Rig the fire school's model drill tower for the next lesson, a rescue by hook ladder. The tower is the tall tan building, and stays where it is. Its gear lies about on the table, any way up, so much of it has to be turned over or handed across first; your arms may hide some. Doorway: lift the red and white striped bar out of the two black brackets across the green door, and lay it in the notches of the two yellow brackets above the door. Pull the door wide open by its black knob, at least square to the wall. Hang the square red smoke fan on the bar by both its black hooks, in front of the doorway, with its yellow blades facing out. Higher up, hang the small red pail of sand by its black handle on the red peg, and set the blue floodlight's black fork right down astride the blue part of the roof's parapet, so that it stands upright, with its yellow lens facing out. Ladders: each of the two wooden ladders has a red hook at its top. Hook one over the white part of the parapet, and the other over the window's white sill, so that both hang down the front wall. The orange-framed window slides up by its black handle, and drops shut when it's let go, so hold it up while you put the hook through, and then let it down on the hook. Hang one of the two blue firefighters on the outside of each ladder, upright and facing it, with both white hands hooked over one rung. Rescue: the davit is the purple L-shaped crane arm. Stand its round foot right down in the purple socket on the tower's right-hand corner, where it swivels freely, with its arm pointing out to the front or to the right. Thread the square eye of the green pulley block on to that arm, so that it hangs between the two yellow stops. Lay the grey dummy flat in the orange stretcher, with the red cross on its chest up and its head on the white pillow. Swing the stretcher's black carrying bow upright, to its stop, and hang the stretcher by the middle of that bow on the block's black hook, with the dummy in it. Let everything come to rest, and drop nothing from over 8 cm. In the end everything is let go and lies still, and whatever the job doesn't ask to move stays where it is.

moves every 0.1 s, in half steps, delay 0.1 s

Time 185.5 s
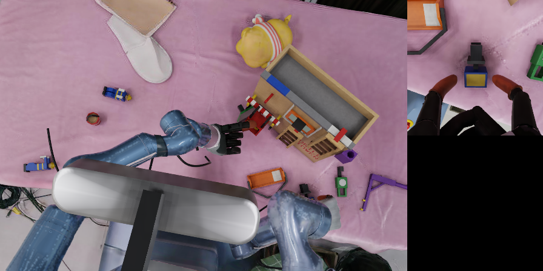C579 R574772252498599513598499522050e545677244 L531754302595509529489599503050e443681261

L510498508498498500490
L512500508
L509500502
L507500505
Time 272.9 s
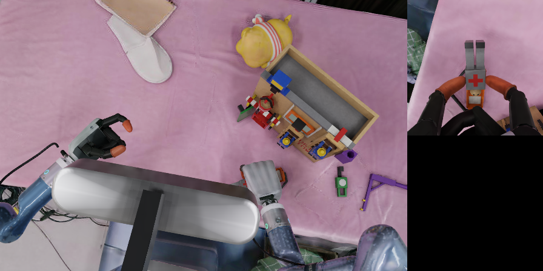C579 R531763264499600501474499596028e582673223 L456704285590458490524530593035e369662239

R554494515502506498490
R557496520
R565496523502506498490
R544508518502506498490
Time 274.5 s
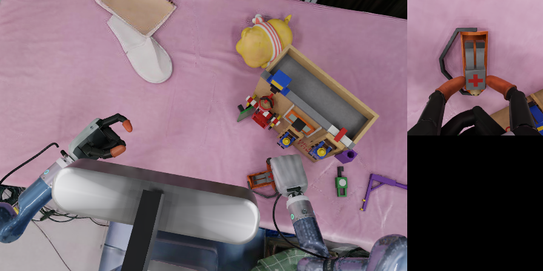C579 R547770269500600501479499598028e585672219 L456704285590458490524530593035e369662239

hold
R502496502
R502496502
R503496504
hold
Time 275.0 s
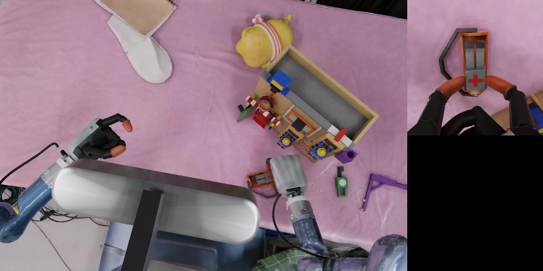C579 R547771269500600501479499598028e585672219 L456704285590458490524530593035e369662239

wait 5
R498502498502502500490
R497506494504504499490
R497508492
R497506496
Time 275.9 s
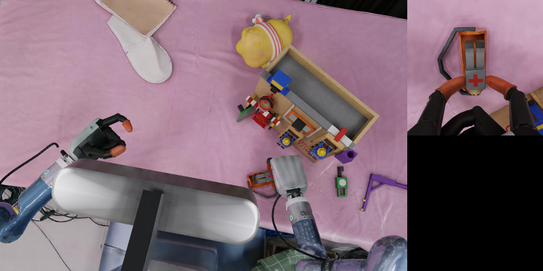C579 R547771269500600503480497598028e585674219 L456704285590458490524530593035e369662239

R500506500
R500512500
R502512498
R500512498
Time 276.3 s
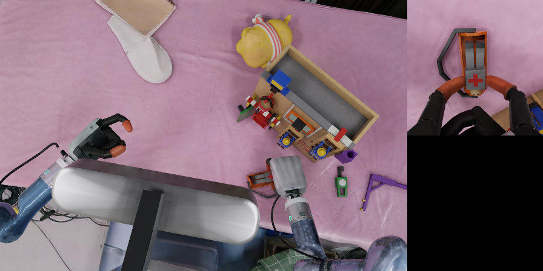C579 R547772269500600504481497598028e585675218 L456704285590458490524530593035e369662239

R500514498
R499516496
R499512496
R499512496
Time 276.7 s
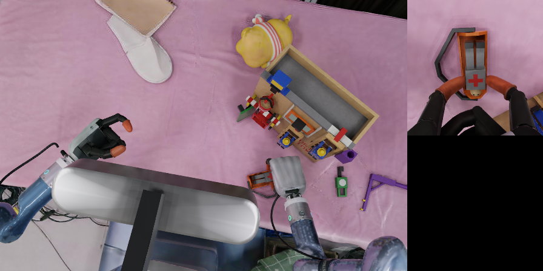C579 R547774269500600504481496598028e584677218 L456704285590458490524530593035e369662239

R499514496
R499512496
R497508496
R500504498
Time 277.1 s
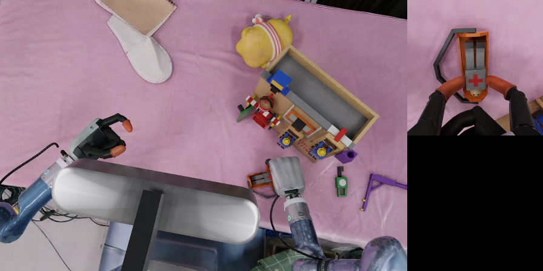C579 R547775269500600504481496598028e584678218 L456704285590458490524530593035e369662239

R500504498
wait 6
R500500498500500500520
R500500500500500500520
R500500500500500500516
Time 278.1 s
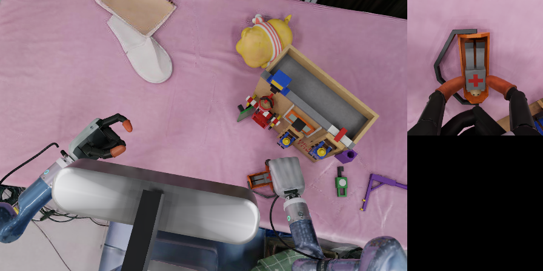C579 R547776269500600503481497598031e584678218 L456704285590458490524530593035e369662239

R500500500500500500505
hold
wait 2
R500482500
R500462500
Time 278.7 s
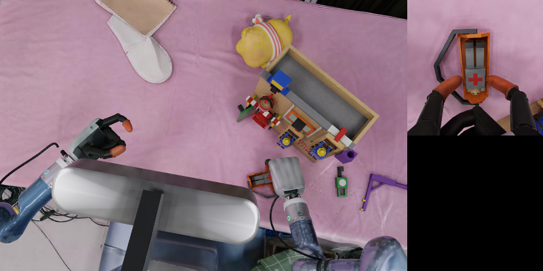C579 R547775269500600503481497598037e584678218 L456704285590458490524530593035e369662239

R506442497501502496500
R511434492501506494500
R526454477502510489500
R542478466503512481500
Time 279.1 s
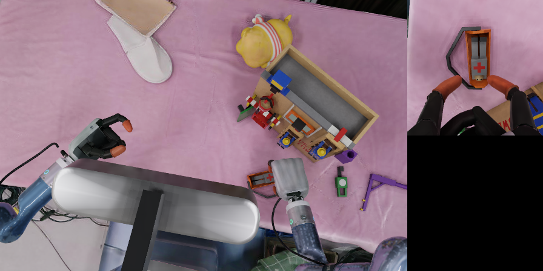C579 R549765267504600503482497598037e586671218 L456704285590458490524530593035e369662239

R555500457500516480500
R556506461501516482500
R543508470500512488500
R547508477500510488500
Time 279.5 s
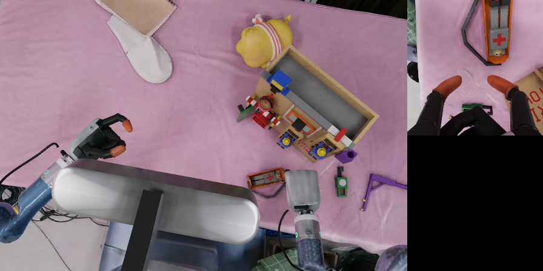C579 R559764260519598503492498600037e588673214 L456704285590458490524530593036e369662239

R560510481501512482500
R569512479500514480500
R568512485501514482500
R573510490500514480500
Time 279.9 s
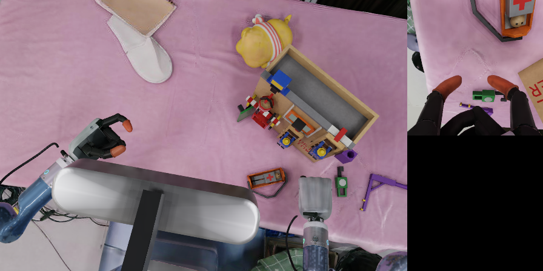C579 R571766256531595502500498600037e589676211 L456704285590458490524530593036e369662239

R572508495500514480500
R572504503501512482500
R573502509501512482500
R567500510499512482500
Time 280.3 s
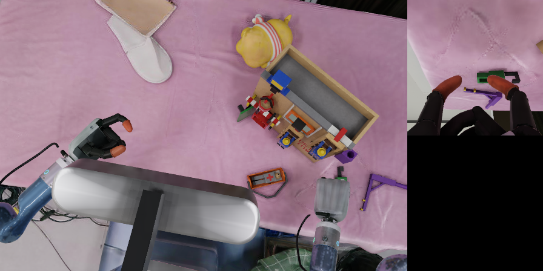C579 R586768255544590498508498600037e589678210 L456704285590458490524530593036e369662239

R566500514499512484496
R565500521499510486500
R550498515500508488500
R550496519500508488500
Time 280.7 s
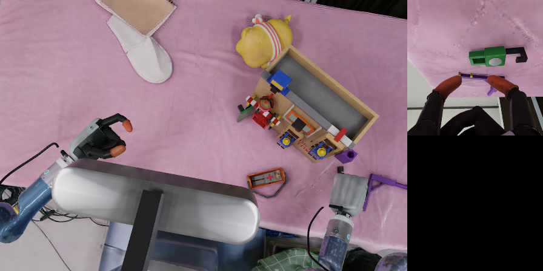C579 R599768257554584493516498599037e588678211 L456704285590458490524530593036e369662239

R560498526499510486500
R557498524499508486500
R555500524500508488500
R562500527499510486500
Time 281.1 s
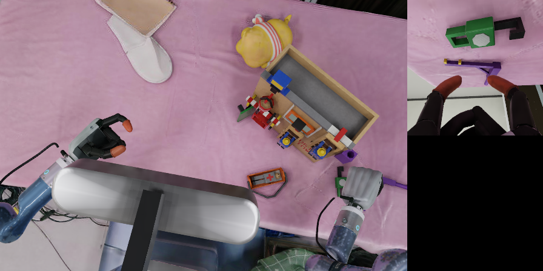C579 R611768261561579489522497597037e587678212 L456704285590458490524530593036e369662239

R563500531499510486500
R534500520501506492500
R527506513499504494500
R532512510499504494500
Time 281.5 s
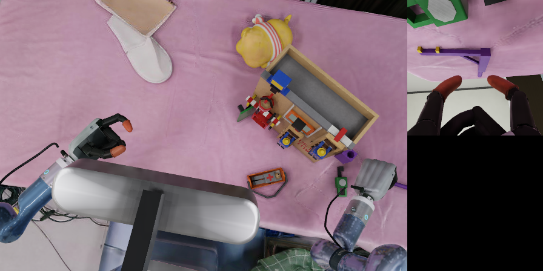C579 R621768266566573485527495596037e586680214 L456704285590458490524530593036e369662239

R535510512501504494500
R526510509499504496500e488514510
R517508505e490510510
R511508504
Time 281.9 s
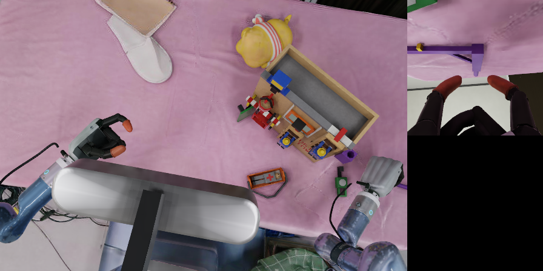C579 R627770267568571482530495595037e584683215 L456704285590458490524530593036e369662239

R510510498
R509510496
R508510497
R508508499
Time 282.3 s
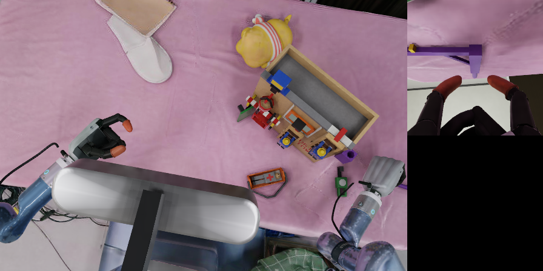C579 R629772267568571482530495595037e583684215 L456704285590458490524530593036e369662239

R508510497
R508508497
R504506497
hold
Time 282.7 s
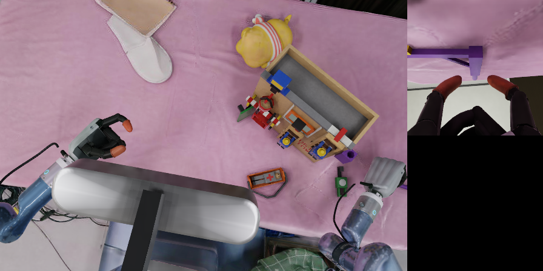C579 R631774267568571482530495595037e583685214 L456704285590458490524530593036e369662239

hold
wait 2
R504504499500502498500
R506508499
R506510499
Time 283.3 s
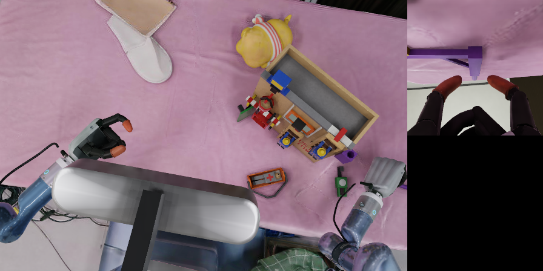C579 R631774267569570482530495595037e583686214 L456704285590458490524530593036e369662239

R506506499
R506504499
R506506499500502500500
R508508499
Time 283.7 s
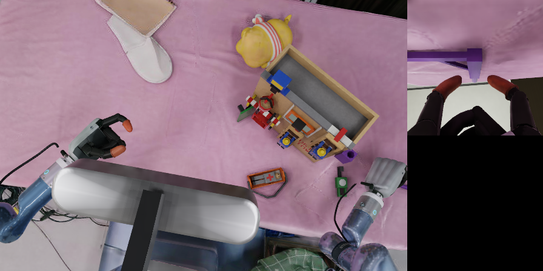C579 R632776267569570482531495595037e582688214 L456704285590458490524530593036e369662239

R506506499
R506506497
R506508497
R508508497
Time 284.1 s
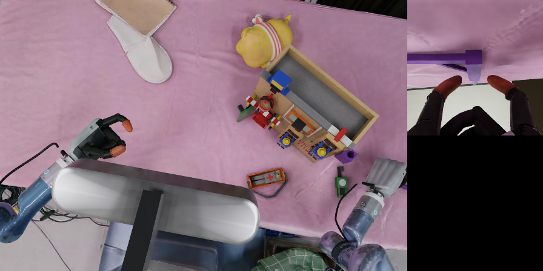C579 R634777266569570481531495595037e581689213 L456704285590458490524530593036e369662239

R506506499
R506506499
R506508499
R506506497
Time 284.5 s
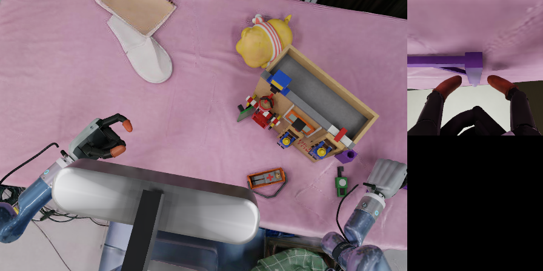C579 R635778266569570481531495595037e581691213 L456704285590458490524530593036e369662239

R502504498500500500465
R500502500500500500465
R500500500500500500489
R500500500500500500489
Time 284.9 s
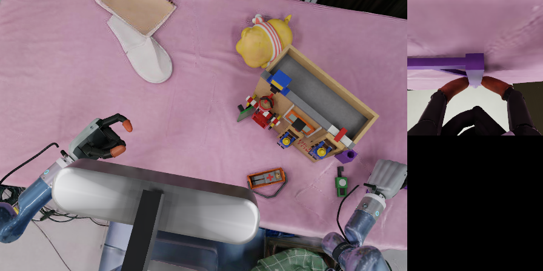C579 R635779266569570481531495595016e581691212 L456704285590458490524530593036e369662239

R500500500500500500489
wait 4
R500482500
R500462500
R505446507509500506490
R510446510517500513490
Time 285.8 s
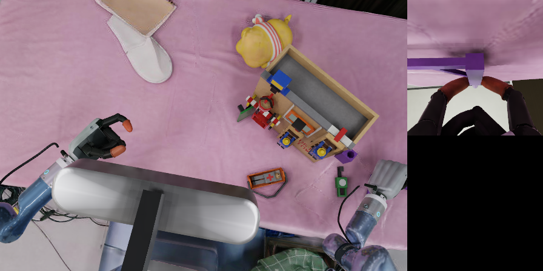C579 R635775265567572482531495595016e583687212 L456704285590458490524530593036e369662239

R505450507520498519490
R499454504523496524490
R491452504523496526490
R489448504521496527490
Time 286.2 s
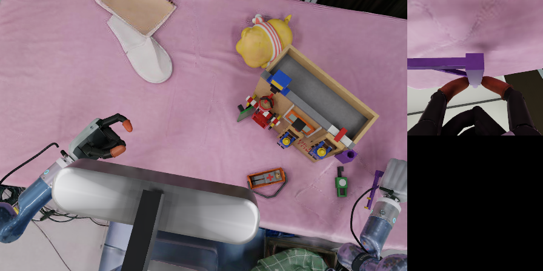C579 R633767267554584495531486594016e589677209 L456704285590458490524530593036e369662239

R483446507522496529490
R481444506521496527490
R475440507519494527490
R473436507520494529490
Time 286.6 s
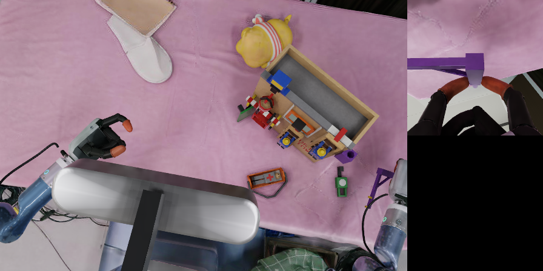C579 R628757268534594510532478592016e593667204 L456704285590458490524530593036e369662239

R471430507518494529490
R467430508518494529490
R461424511516492530490
R459422510514492532490
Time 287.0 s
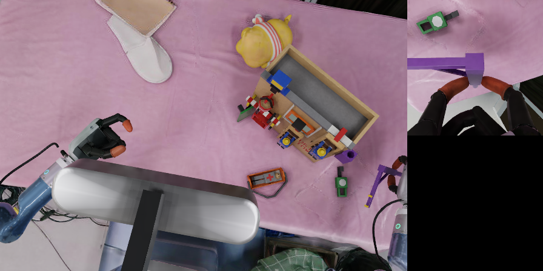C579 R619744270510597524533474591016e595656199 L456704285590458490524530593036e369662239

R457414510512492532490
R455414508512490530490
R451410511510490531490
R449408511506490531490
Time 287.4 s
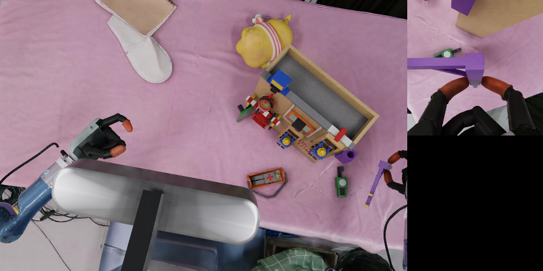C579 R609728272483593532535475590016e594643196 L456704285590458490524530593036e369662239

R448404514504490532490
R446404516502490532490
R448414516499492529490
R452422515496492525490
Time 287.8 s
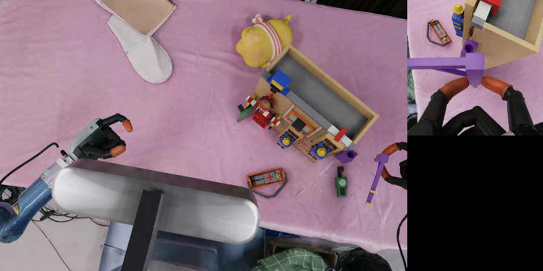C579 R597710274456584532535483592016e589628193 L456704285590458490524530593036e369662239

R456436514494494523490
R462446515493494520490
R470466512493496516490
R479480510494496511490
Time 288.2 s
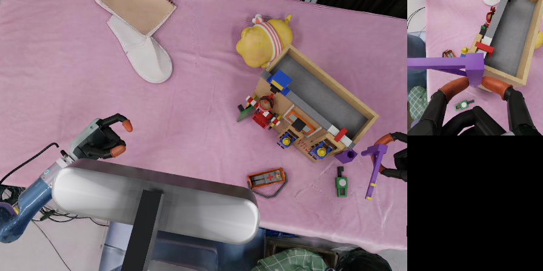C579 R588698277440575526534494594016e583619191 L456704285590458490524530593036e369662239

R487502506494498511490
R494514503495498507490
R496514501
R498512502
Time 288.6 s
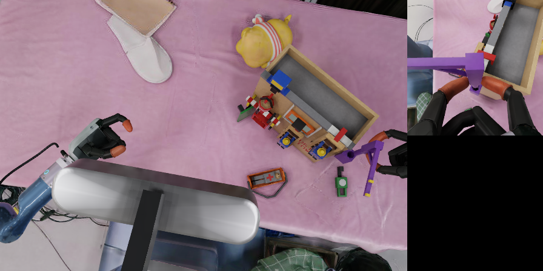C579 R585699277434572522533501594016e583619192 L456704285590458490524530593036e369662239

R498512502
R500512502
R500510502
R502508502
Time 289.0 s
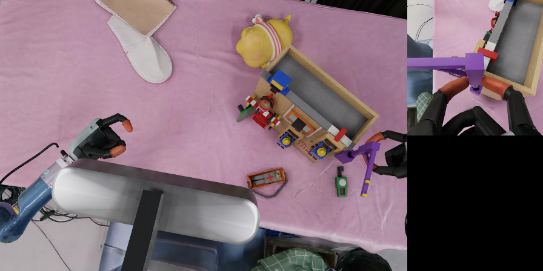C579 R585702277434572522532501595016e584620193 L456704285590458490524530593036e369662239

R502508502
R502508502
R500504502
hold
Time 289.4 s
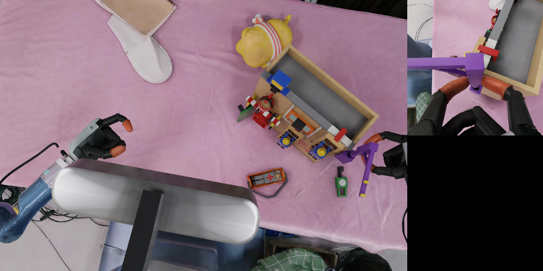C579 R585703277434572522532501595016e585622194 L456704285590458490524530593036e369662239

hold
hold
R500504502
R500508502500502502490
R500510502
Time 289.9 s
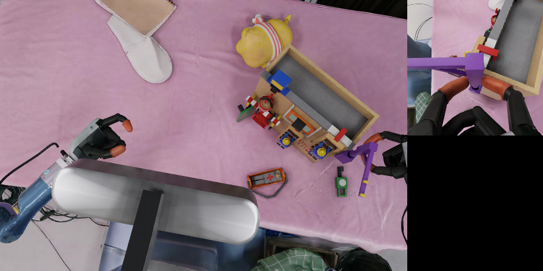C579 R585704278434572522533501594016e585622194 L456704285590458490524530593036e369662239

R500508500
R500508500500502500490
R500508500
R498508500500502502490
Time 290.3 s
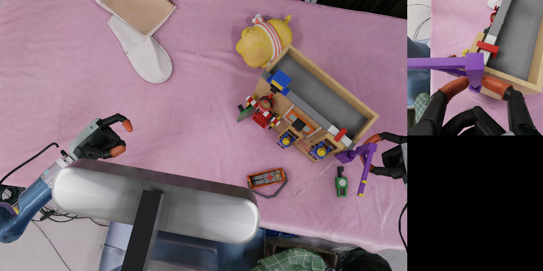C579 R586706278434572523534501594016e586624194 L456704285590458490524530593036e369662239

R498504500
hold
R498504502
R498508502
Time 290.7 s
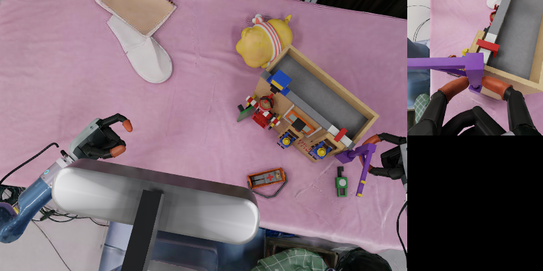C579 R585707278434571524535501594016e587624195 L456704285590458490524530593036e369662239

R498510500
R498512500
R498512500
R498512500
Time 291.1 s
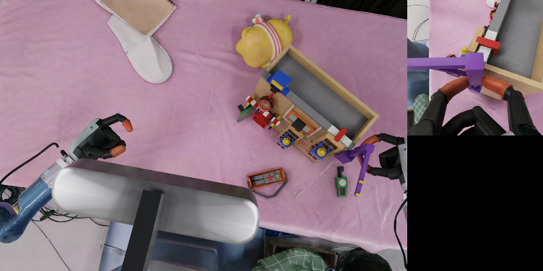C579 R585709278434571524535501594016e587626195 L456704285590458490524530593036e369662239

R498512500
R498508500
R498508500
R498510500
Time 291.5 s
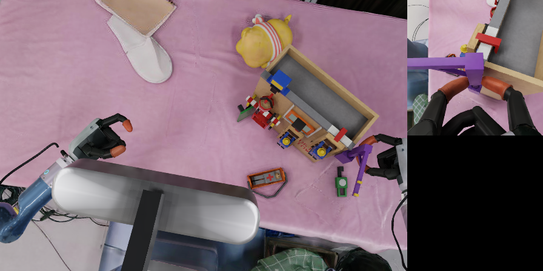C579 R585711278434571524535501594016e588627196 L456704285590458490524530593036e369662239

R498510500
R498510500
R498508500
R498510500
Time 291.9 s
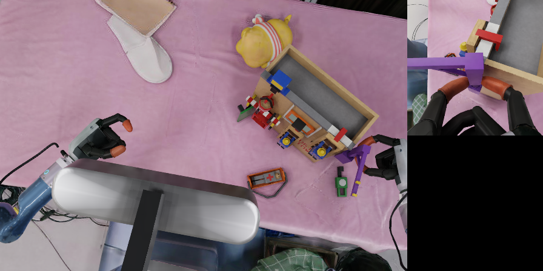C579 R585713278434571524535501594016e589629196 L456704285590458490524530593036e369662239

R500510500
R500512500
R498512500
R498510500
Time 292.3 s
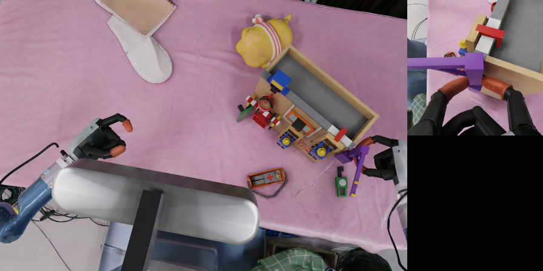C579 R585715278434571524535501594016e590631197 L456704285590458490524530593036e369662239

R498510500
R498508500
R498504500
hold
